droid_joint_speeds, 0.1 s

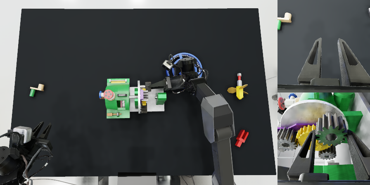R joints 15 135 -118 18 82 26, 457 -46 70, -17 99 -1, 5 0 -100, 42. L joints 24 50 -34 -4 -32 10, 297 340 191, 78 -12 -61, -15 -99 0, 21. Camera 325 3 853, 14 0 -99, 0 -100 0

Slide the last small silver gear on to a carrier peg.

[0.01, -0.07, 0.12, -0.10, -0.03, -0.32, 1.00, 0.00, 0.00, 0.00, 0.00, 0.00, 0.00, 0.77]
